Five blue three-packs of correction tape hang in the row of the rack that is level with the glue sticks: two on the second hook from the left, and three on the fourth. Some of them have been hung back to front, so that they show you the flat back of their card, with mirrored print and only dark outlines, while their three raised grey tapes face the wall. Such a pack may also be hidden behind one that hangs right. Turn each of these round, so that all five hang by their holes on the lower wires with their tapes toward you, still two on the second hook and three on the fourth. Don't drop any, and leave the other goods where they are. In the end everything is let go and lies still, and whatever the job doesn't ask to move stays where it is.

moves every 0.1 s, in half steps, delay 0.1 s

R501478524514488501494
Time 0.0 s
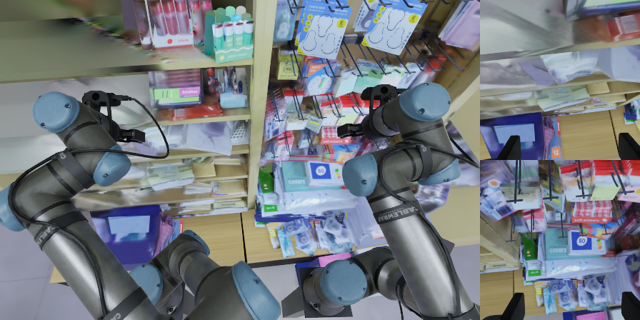C556 R588659379501588547600498502087 L413657373499587549600500501088

R503458550526474503494
R506434576544460508485
R507430585549456513491
R505426582557456517484
R504432578557458521493
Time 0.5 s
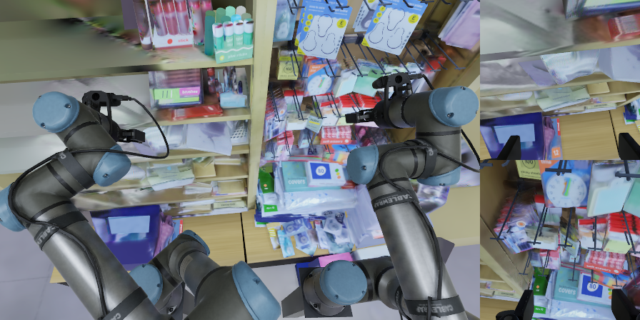C556 R588645395478568570596500529073 L413657373499587549600500501088

R504436572557460527486
R504438572556462531493
R504436572552460535485
R504432574548458537492
R507420585538450538483
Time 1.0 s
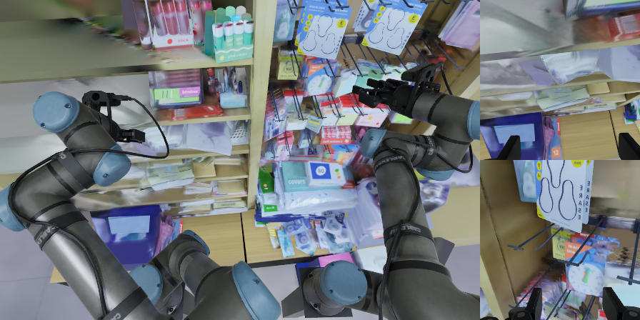C556 R589630411442525578581503559052 L413657373499587549600500501088

R507414593534446538490
R507424585520450529484
R506440570511458521493
R504466538502478508494
R503488518502490504500
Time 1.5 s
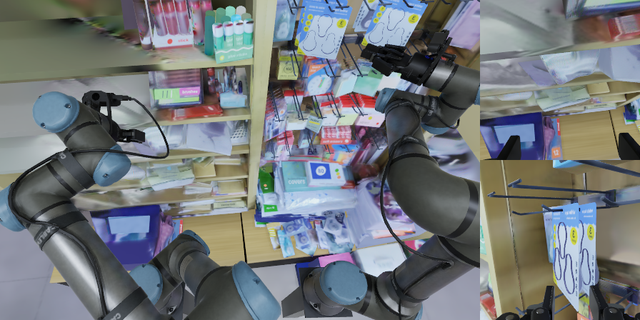C556 R590615427417499556556507583035 L413657373499587549600500501088

hold
hold
hold
hold
hold
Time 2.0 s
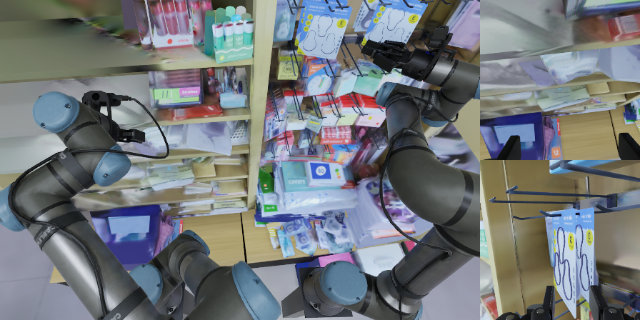C556 R590614428416498554554507584035 L413657373499587549600500501088

hold
R473506516
R444516535
R421522550498500498500
R423522550
R440514539
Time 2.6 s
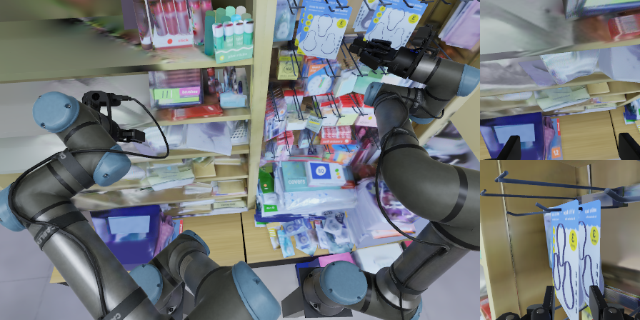C556 R581616434416499554554507584035 L413657373499587549600500501088

R454506529
R473504511500500500485
R480500497500500500485
R489502489500500500465
R492500492500500500478
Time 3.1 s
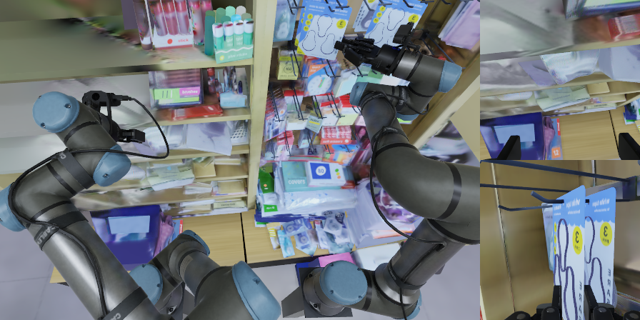C556 R572618438416499554554507584020 L413657373499587549600500501088

R496502496500500500480
hold
hold
hold
hold
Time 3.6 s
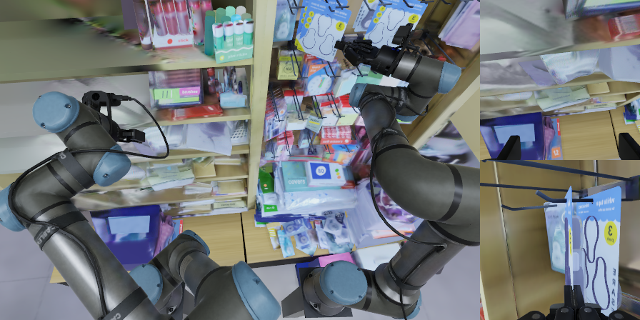C556 R572618437416499555554507584003 L413657373499587549600500501088

R497498486490494507498
R493494474481488513498
R494494466479486515498
R498496470485490509498
R499498474490494505498
R499500476490496505498
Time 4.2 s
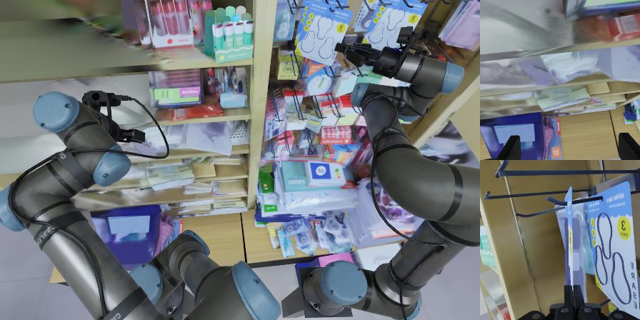C556 R571617431412499548547521586003 L413657373499587549600500501088

R500494472488496505498
R500490468488496507498
R500484466488498507498
R498484466488498507498
R500482466492498504498
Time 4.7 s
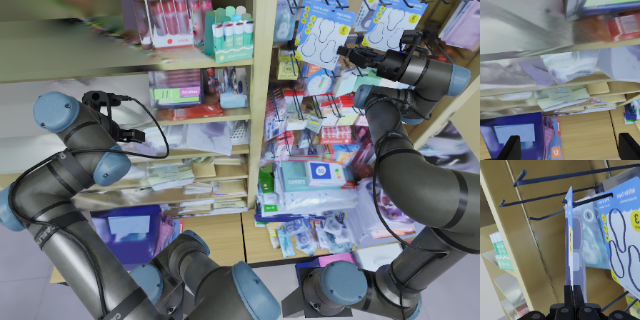C556 R570615425411498546543530585003 L413657373499587549600500501088

R502482464
R500494456506518496498
R495506448512536493498
R489516441519558487498
R489514441519566485498
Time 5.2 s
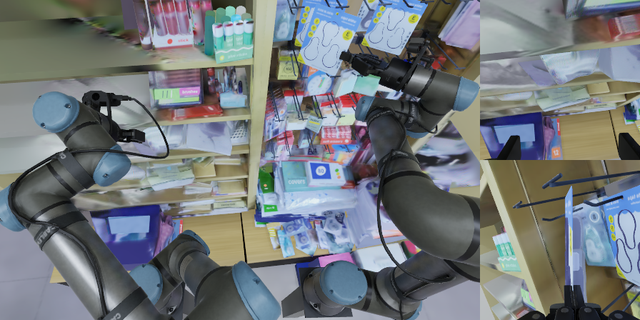C556 R570614414421499561559526577003 L413657373499587549600500501088

R489514445517572481498
R491510449515572481498
R490508457513570479498
R492504467511562481498
R495504478507544484498
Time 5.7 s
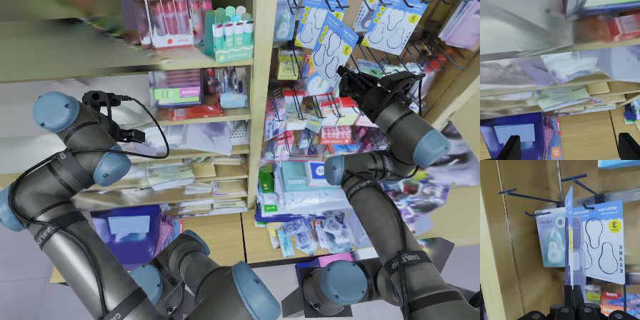C556 R567616403465498594593507535003 L413657373499587549600500501088

R495504486505542484498
R498504492503532488498
R492502494503542486498
R498502494501532490498
R488500499499546484498
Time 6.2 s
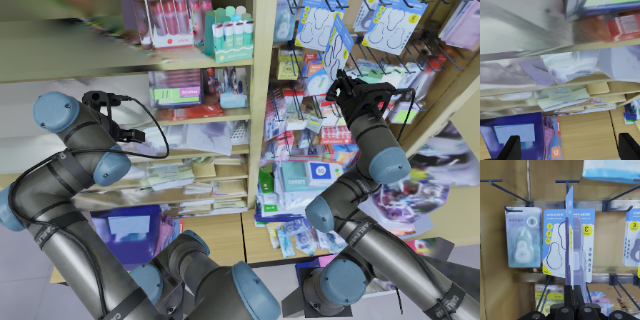C556 R567616401491497600600498509003 L413657373499587549600500501088

R494498506499558480498
R481494521495572474498
R482494529493572476498
R480490543491572477498
R479490545489570477498
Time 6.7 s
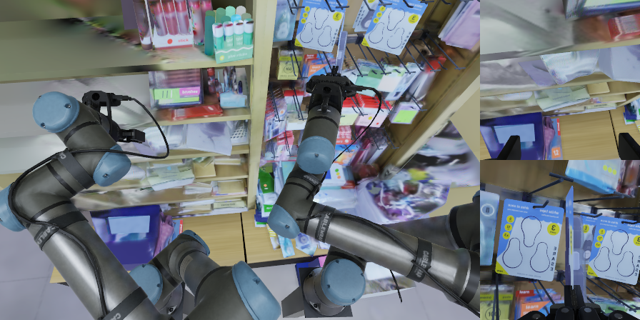C556 R564615406543498590588479458003 L413657373499587549600500501088

R477486553485570479498
R475486559481570479498
R481490555487550485498
R489494547493532490498
R497498526496510498498
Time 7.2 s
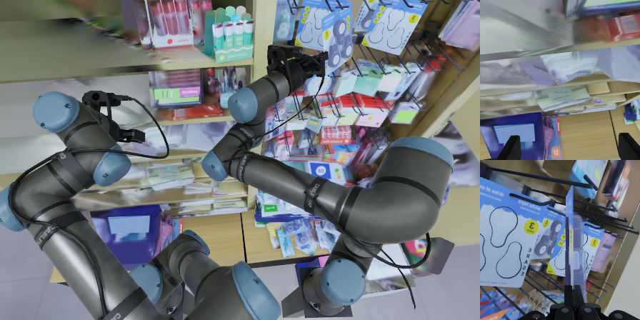C556 R560613417578497563558463427003 L413657373499587549600500501088

R497498514
hold
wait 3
R496504504
R494508508
R495510512
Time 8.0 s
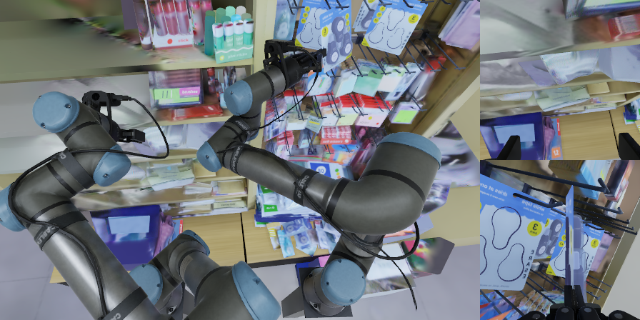C556 R559613419579498561556462426003 L413657373499587549600500501088

R497510516
R499510518
R499510520
R501506512
R502502506
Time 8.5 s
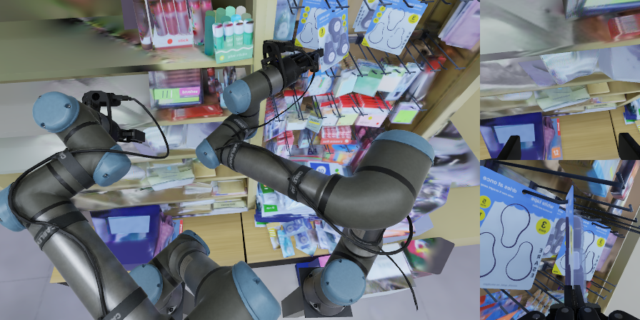C556 R558615423579498561556462426003 L413657373499587549600500501088

hold
hold
R499506510508492504498
R499514522514486509498
R498514532517482513498
R496508536515486515498
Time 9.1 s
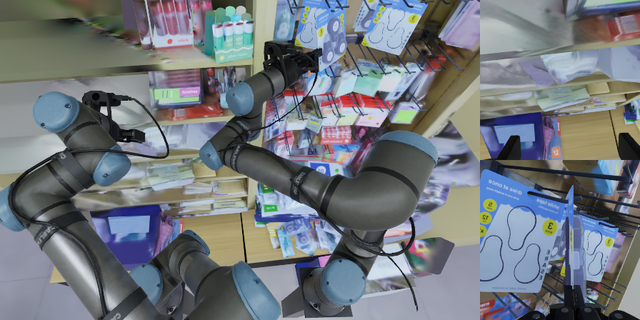C556 R558617426575497566563470428003 L413657373499587549600500501088

R497504526509492511514
R497504514506498504511
R486504505504484502513 L532488506508502500500
R474504505506468504500 L565476514514502501500
R467502508509446513500 L611460522524504499500
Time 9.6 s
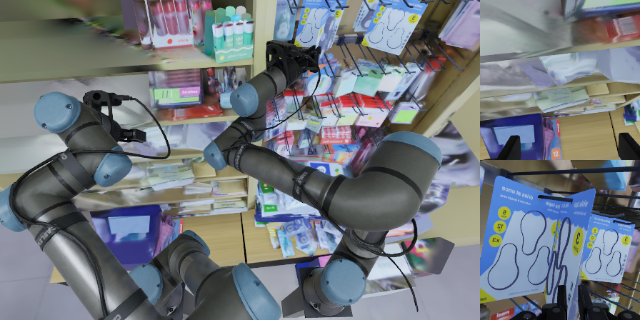C556 R555618430566497575573478435015 L418655374499585552600501500088

R469502512511440517500 L631454527528506500500
R473500518513434523500 L647448528534506500494
R475500521511434527500 L647448528534506500494
R474500531507436522500 L647448528532506498493
R474500537503436516500 L647448528532506498500
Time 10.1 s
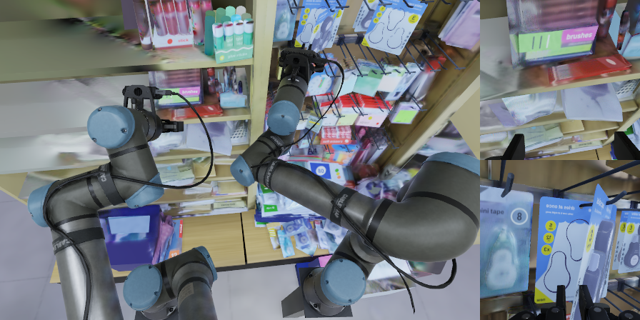C556 R549618434527497596596494473016 L446645379502572570600501496081

R480500543500446508500 L647450528532506498500
R488500541500454504500 L645450528532506498500
R496502494500476500500 L645450528532506498495
R503502444500490500500 L645448528532506498495
R520502391500496500506 L647448528532506496494
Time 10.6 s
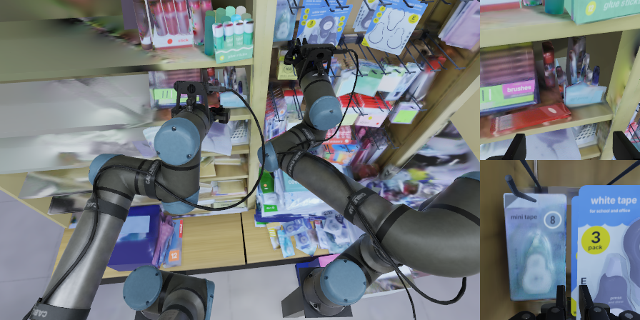C556 R545618437493498600600500507016 L482632387507549587600501491075

R537502378498492500506 L647446528532508496500
R576500394496480502509 L647446528532508496500
R605496422492468502500 L645446528532506496500
R628496463492460502506 L644448532530504496495
R589498481494470500500 L593468521520502497495
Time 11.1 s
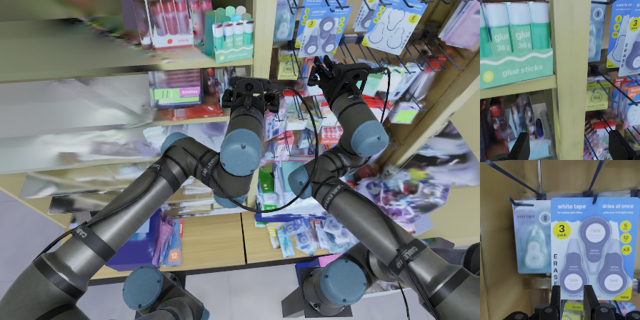C556 R560618417478501598598501522024 L512621393513528595599501487074

R588498497494470500500 L591468525518502497500
R558498495494478500500 L551482515512500499500
R596498495494466502500 L592468531518498497500
R597502493496458502500 L600466540520494497500
R629502493498448504505 L636456566526490495500
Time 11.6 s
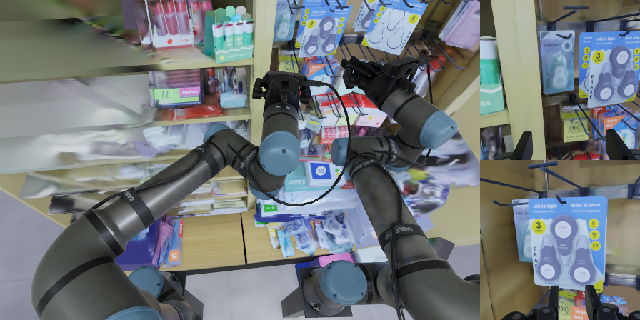C556 R579617415455505589589503545027 L531614398513513598599500487069

R619504489500446506505 L630462573526484497500
R605504520502442508507 L619468591522476499500
R599504550503440510500 L612474601518470499500
R562502574504454508500 L583484593512470501500
R534502574502472504500 L562492576508474500500
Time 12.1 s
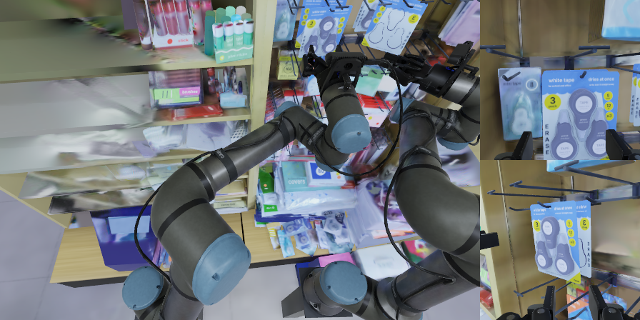C556 R604618420421501561561506579034 L559606418497495600600500503069

R507502548500490500500 L528498540502486502500
R503502522 L513500517500494500500
hold
hold
hold
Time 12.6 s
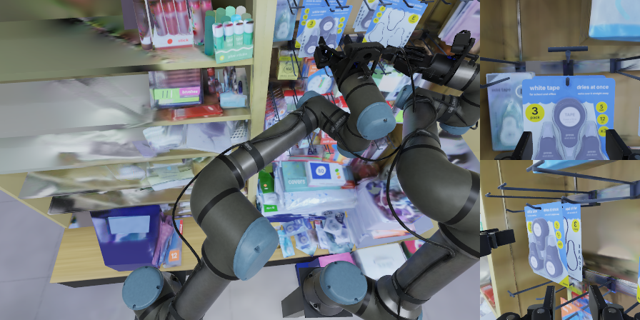C556 R606618428416500555554506584034 L564605425488494599599500512069

hold
L500496528498496500500
L499492558496494502500
L496490578496494502500
L496494576496494502500
L495498560498496502494
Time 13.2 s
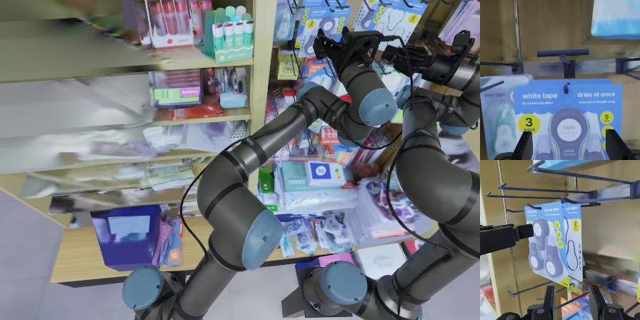C556 R606618428416500555555506584034 L564603436485496599599501515069

L493500548498498500494
L495502526500500500460
L499500516500500500460
L500498504500500500460
L500494502500500500460
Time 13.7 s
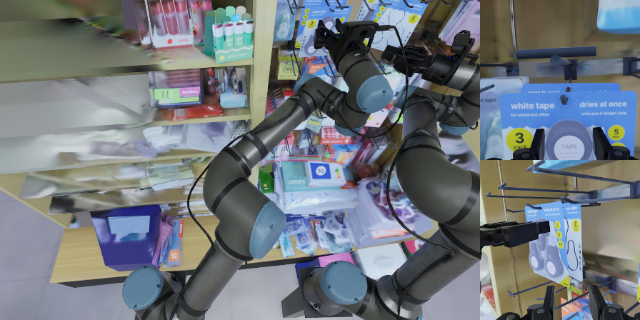C556 R606618428416500555555506584034 L564603442484496599599502516047

L498494500500500500460
L498494500500500500460
hold
hold
hold
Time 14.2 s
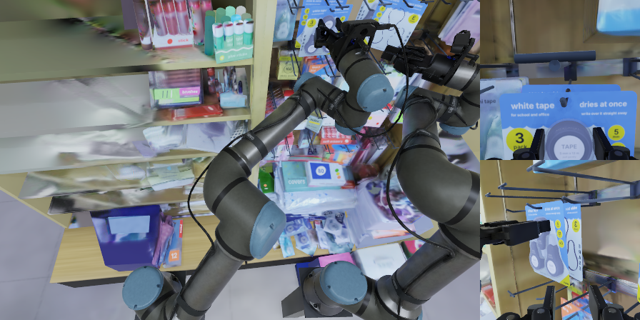C556 R606618428416500555555506584034 L564603442484496599599502516047

hold
L498498492500500498490
L499498484502500494490
L501498482498500494490
L501498484494500496490
L501498488490500499490
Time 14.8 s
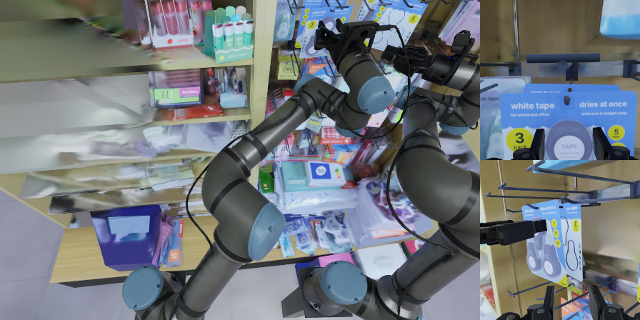C556 R606618428416500555555506584034 L564603440484498599599499516047

L501498488490500499490
L503494484490500497490
L501490478490500497490
L502486470490500497490
L502486468492500500490
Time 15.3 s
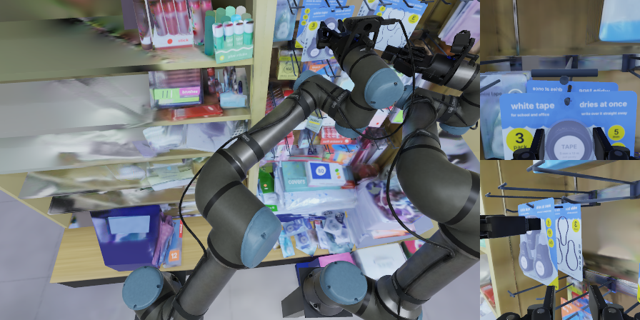C556 R606618428416500555555506584034 L564602436484505599599499516047

L504484466
L504482466
R479500519498504500500 L502490438502512500490
R456498538498508498500 L497500412504524500490
R422498566498516498500 L473510378506540500490
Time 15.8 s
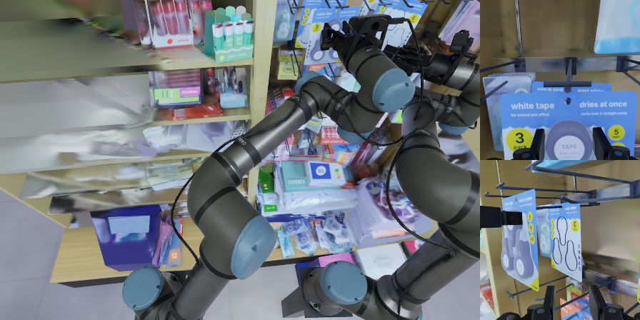C556 R603618431417501556556507582034 L564599424490507599600500510047

R407498579498520498500 L452508365508546498490
R418498569498518498500 L407508383508542500490
R439498551498512498500 L377502411506536498490
R473500522 L348504453504526500490
R487500511 L341502473502520498490
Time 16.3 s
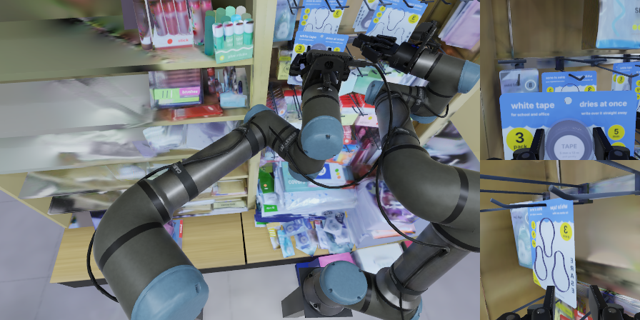C556 R587617444424503565565507575034 L543601401521503598598499479047

L336500491502514500490
L338500493502514500490
L338500491502514500490
L338502493502514498490
L338502493502514498490
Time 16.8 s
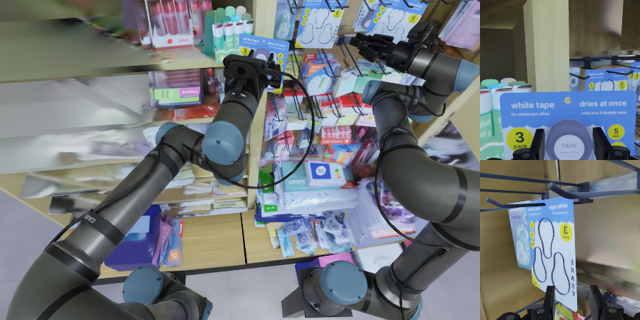C556 R587617444424503565565507575034 L506601399532501595595499468047

L340502493502514500490
L338502491502514500490
L338502493502514500490
L368502495502512500490
L400500496500510500490
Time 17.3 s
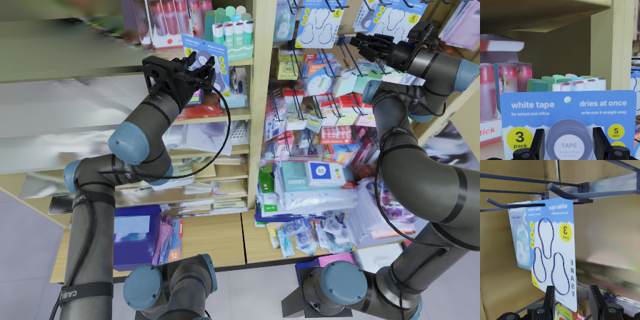C556 R587617444424503565565507575034 L470602397542499591591500458047

L452502497
L478502501
hold
hold
hold
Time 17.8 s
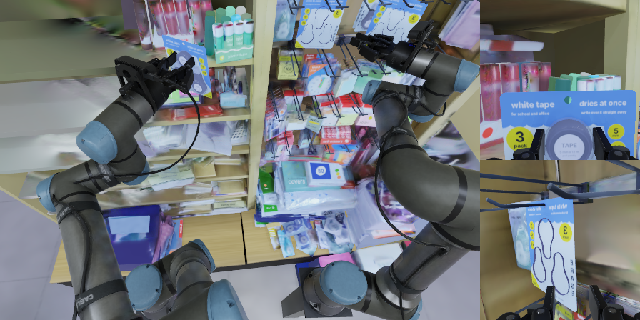C556 R587617444424503565565507575034 L464602397544499590590499456047

hold
R475502521
R450502541
R435502554
R441502551
R454502539
R462502532
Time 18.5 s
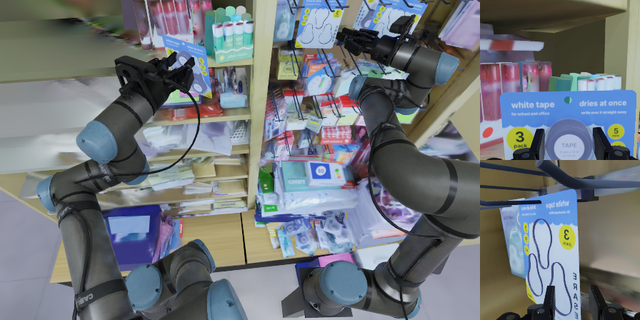C556 R577618453424503565565507575034 L464602397544500590590499456047

R478500503498500498489
R485500481498500498489
R490500463500500500478
R490500467502500500488
R487500473500500500477
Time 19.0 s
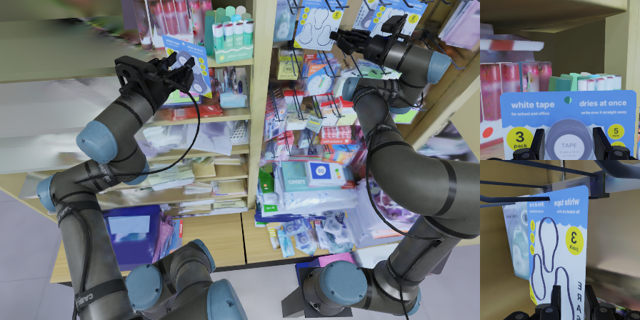C556 R572618452424503565565507575018 L464602397544500590590499456047

R487500477500500500487
R491500485500500500488
R496500492
hold
hold
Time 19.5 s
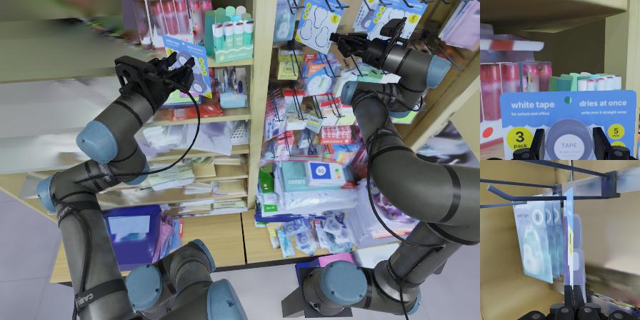C556 R570618448424503565565506575003 L464602397544500590590499456047

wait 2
R499498484
R500494468
R499496452498494506498
R501498450495486510498
R501500450491476514498
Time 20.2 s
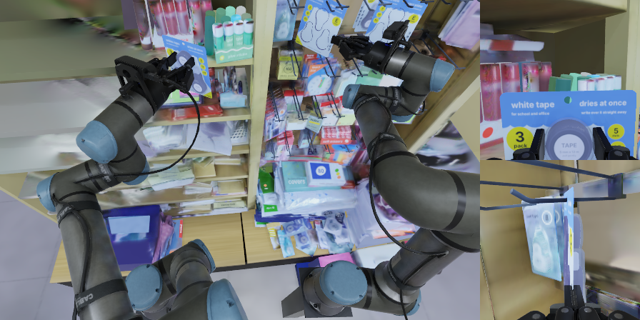C556 R570617441422502563563509577002 L464602397544500590590499456047

R501502452489470513498
R500498458489474513498
R500498462489480511498
R500498470490490507498
R498498472490494505498
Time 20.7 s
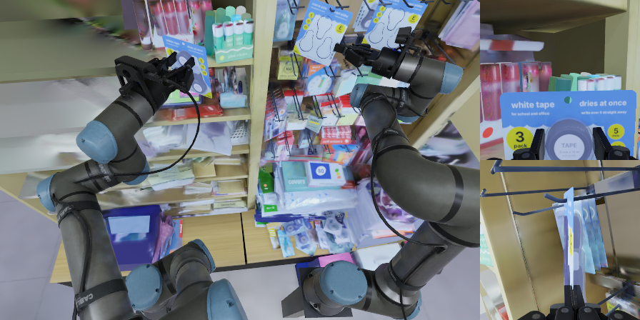C556 R570617431412499548547521586002 L464602397544500590590499456047

R498494472490498505498
R498486468488496507498
R498482464488496507498
R498482464490496505498
R500482464494500504498
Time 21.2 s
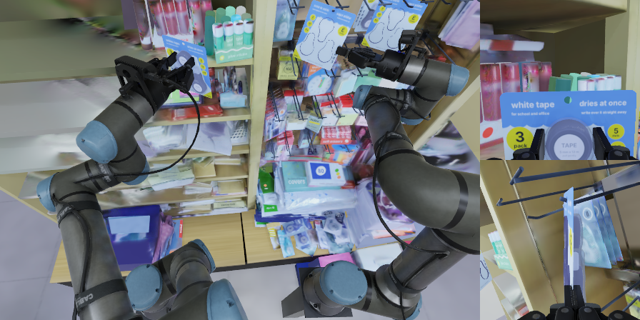C556 R570615424411499546543531585002 L464602397544500590590499456047

R502482464
R497494456506518498498
R493506448512536493498
R489512441519558487498
R489512441519566485498
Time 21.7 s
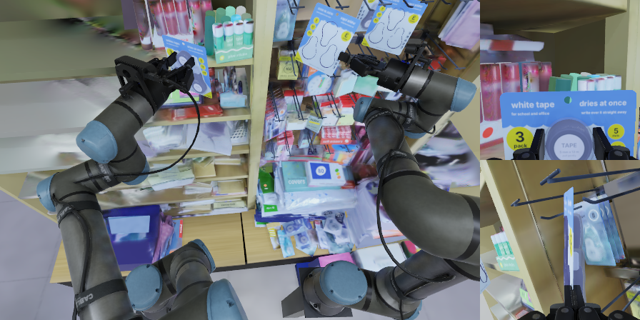C556 R569615415421499562560526576002 L464602397544500590590499456047

R489512445519570483498
R491510449517570481498
R492506459513570477498
R492504467511562479498
R495502478507546484498
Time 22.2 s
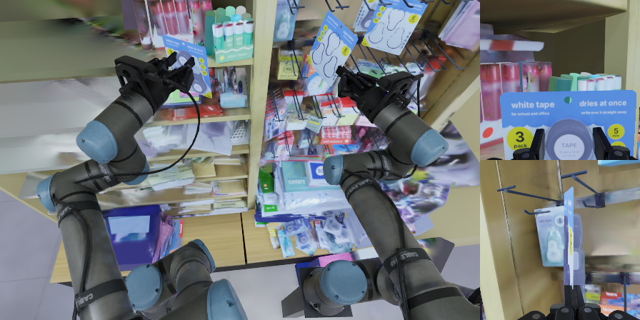C556 R567617404465498594593506535002 L464602397544500590590499456047

R497502484505542486498
R498500492503532490498
R492500492503540486498
R498500494501532490498
R492500498501546484498
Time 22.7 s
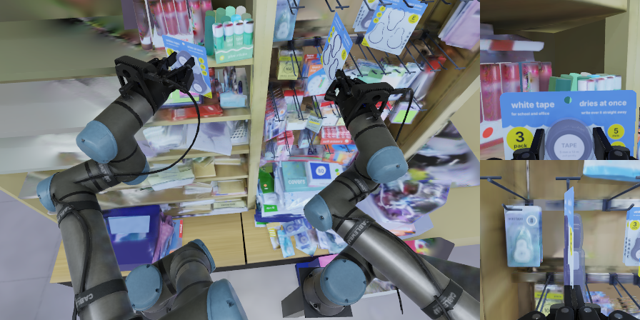C556 R567617402491498600600497509002 L464602397544500590590499456047

R496498506499556480498
R485494519497570476498
R486490529493572478498
R482490541491572477498
R480488543489572477498
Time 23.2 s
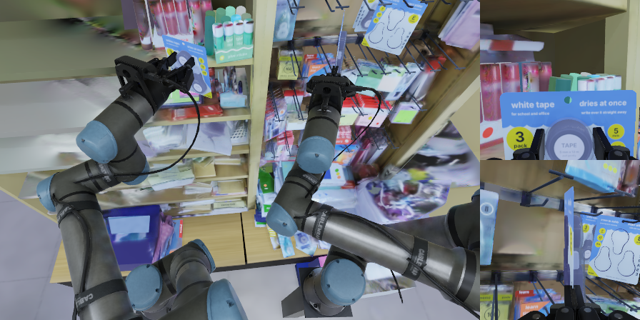C556 R565616406538498592591481462002 L464602397544500590590499456047

R477486551485570479498
R479484555483570481498
R483490553487550487498
R489494545492530492498
R495498526498510498498
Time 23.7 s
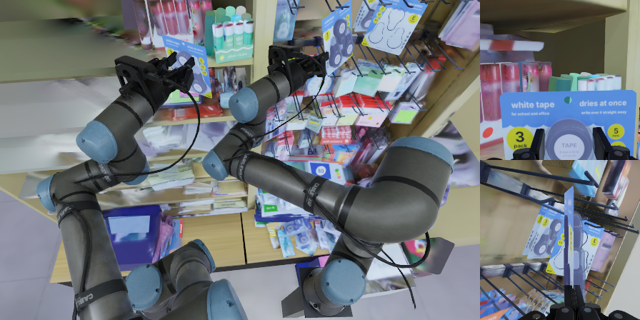C556 R560613418578497562557463427002 L464602397544500590590499456047

R497500512
hold
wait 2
R498502504
R498506508
R497508512
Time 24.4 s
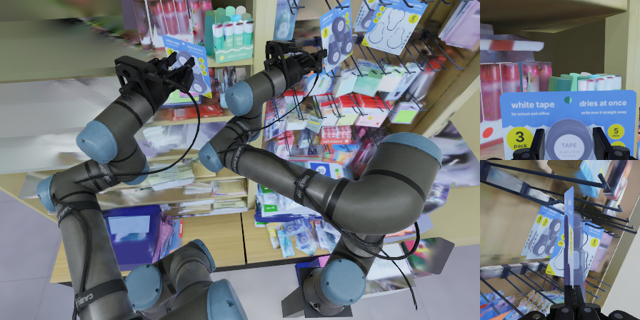C556 R560613419579497561556463426002 L464602397544500590590499456047

R497508514
R497506516
R499508518
R499506512
R500502506
